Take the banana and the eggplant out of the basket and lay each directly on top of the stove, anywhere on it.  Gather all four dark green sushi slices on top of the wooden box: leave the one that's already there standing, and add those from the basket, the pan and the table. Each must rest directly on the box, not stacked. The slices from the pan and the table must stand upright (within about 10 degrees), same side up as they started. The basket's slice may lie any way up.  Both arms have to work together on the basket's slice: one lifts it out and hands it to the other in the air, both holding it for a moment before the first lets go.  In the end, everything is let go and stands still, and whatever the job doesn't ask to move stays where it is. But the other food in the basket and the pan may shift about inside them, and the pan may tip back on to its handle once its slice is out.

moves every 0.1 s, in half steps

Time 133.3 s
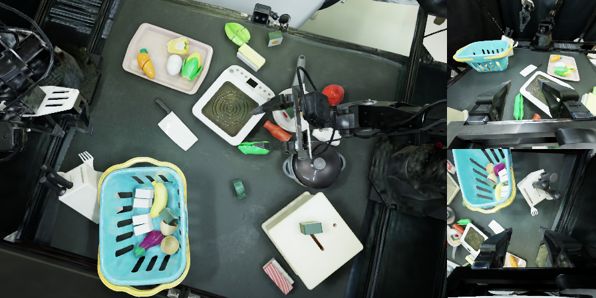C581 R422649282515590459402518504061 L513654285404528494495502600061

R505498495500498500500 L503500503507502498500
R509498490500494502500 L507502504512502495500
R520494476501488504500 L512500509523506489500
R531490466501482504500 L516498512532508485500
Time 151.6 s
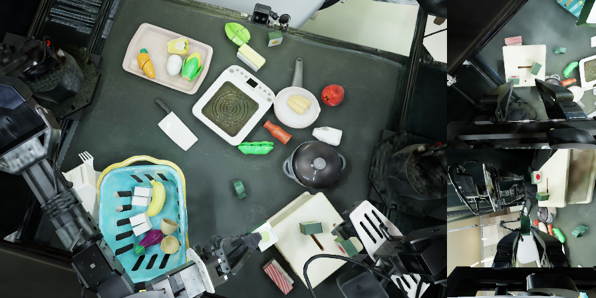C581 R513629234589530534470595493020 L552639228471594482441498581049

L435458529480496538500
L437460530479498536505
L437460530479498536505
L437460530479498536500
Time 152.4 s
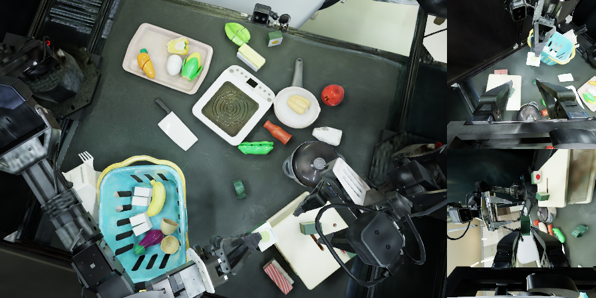C581 R513629234589530534470595493020 L531625237437566459437488577053

L460476519483502518500
L475488508489502510500
L486496505493504502500
L493500502
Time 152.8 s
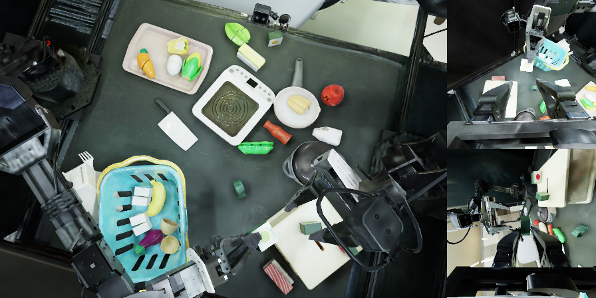C581 R513629234589530534470595493020 L528623238433560456438488577053

L493502502
L493502502
L495502503
L495500503
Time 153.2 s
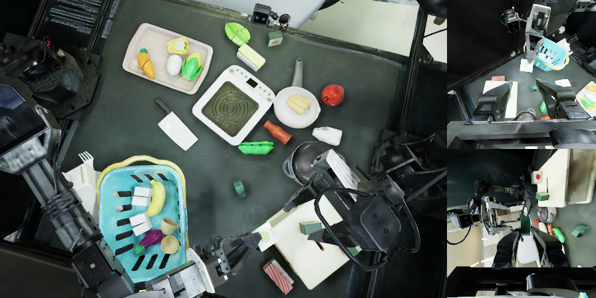C581 R513629234589530534470595493020 L528623238433560455438489578053

L497498503
L497500503
hold
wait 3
L489504495498506500500
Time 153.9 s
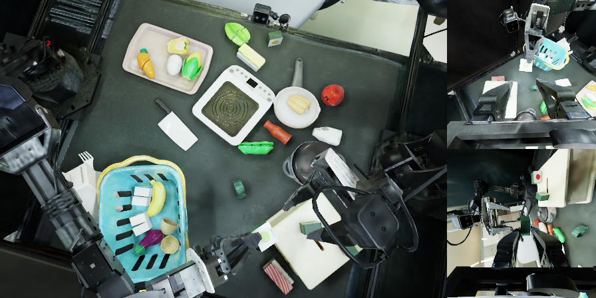C581 R513629234589530534470595493020 L527623239433560456439490579053

L480510491496514499500
L467518482494520499500
L467522475494520499500
L472524479498516500500
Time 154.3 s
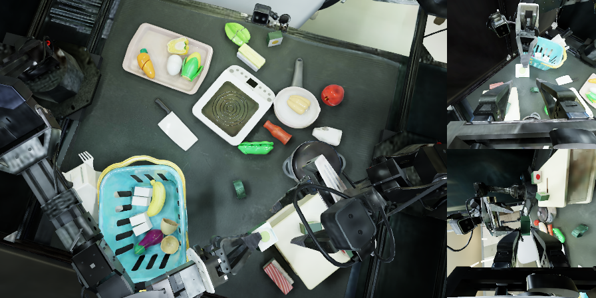C581 R513629234589530534470595493020 L521625237428559462450495587053

L477522484502508500500
L483518485
L484516488
L488512489
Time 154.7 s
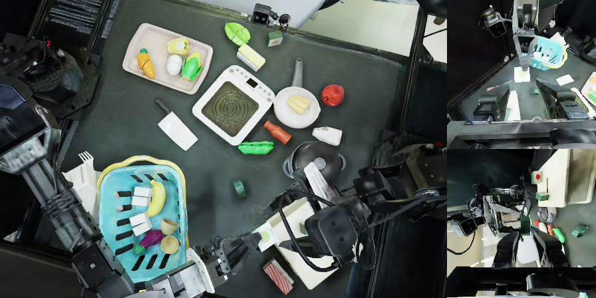C581 R513629234589530534470595493020 L518629235427559465453494588053

L490510489
L489506487
L489506485
L491504487
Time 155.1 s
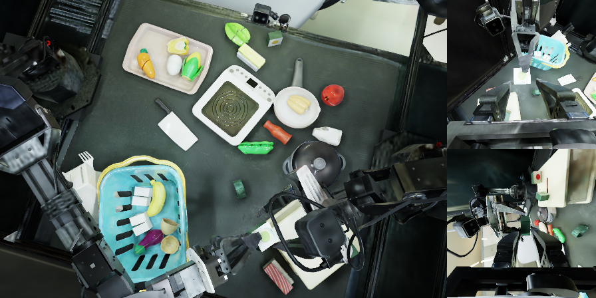C581 R513629234589530534470595493020 L516632234428560465453495588053

L492498490
L496492491
L500492492
L500490492
L500490492
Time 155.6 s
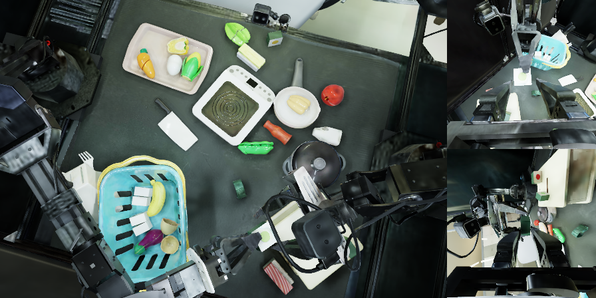C581 R513629234589530534470595493020 L515632234428560465453495588053

L500490494
L500490494
L499492498
L498494500500498502471
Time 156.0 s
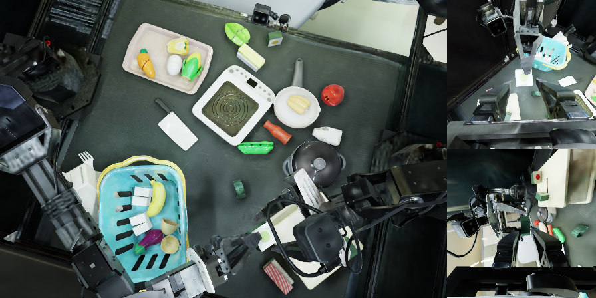C581 R513629234589530534470595493020 L515632233428559464452494587047

L500494500500498502471
L500498502498500500483
L500498500498502500488
L500498500498500500488
L500498500500500500489
